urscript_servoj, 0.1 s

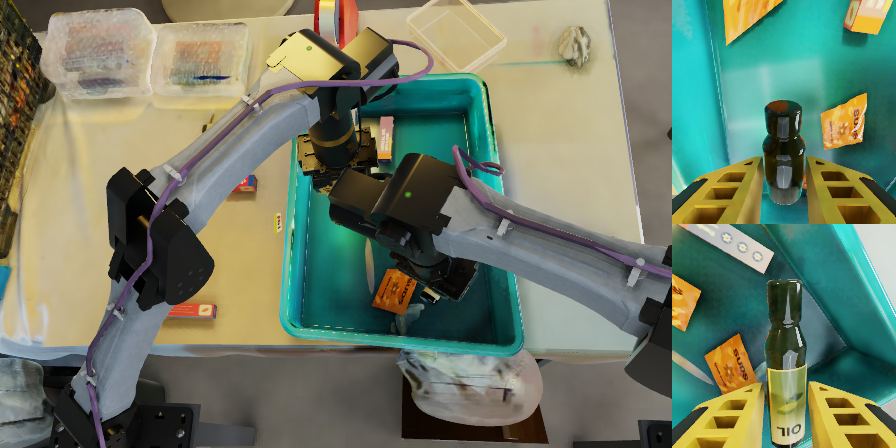R joints 62 132 122 -90 6 96, 205 -44 106, 2 -18 -98, -56 -82 14, 24. L joints -40 141 137 -89 6 -47, 339 88 91, -12 -4 -99, 13 -99 3, 23. Camera -1 0 846, 34 12 -93, 4 -99 -12
servoj([1.0860, 2.2956, 2.1347, -1.5624, 0.1013, 1.6836]) # right
rq_move(189) # right
servoj([-0.6968, 2.4669, 2.3905, -1.5598, 0.1113, -0.8214]) # left
rq_move(192) # left

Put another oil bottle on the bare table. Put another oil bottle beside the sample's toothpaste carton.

servoj([1.0378, 2.2099, 2.1490, -1.6032, 0.1200, 1.6962]) # right
rq_move(198) # right
servoj([-0.6757, 2.3058, 2.2938, -1.5941, 0.0884, -0.6544]) # left
rq_move(199) # left
